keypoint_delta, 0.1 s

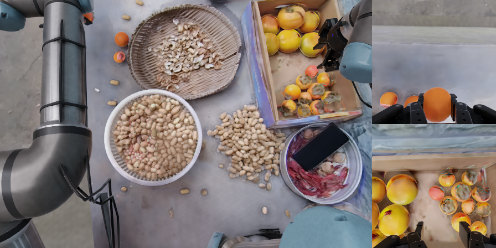R 446 707 300, 11 99 0, 10 -1 -99, 56. L -255 787 448, 41 91 5, -13 0 99, 38. Camera 884, 7 99 14, 100 -7 0

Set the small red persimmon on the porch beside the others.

R535578491512493514531499527 L498559500503500463493500539
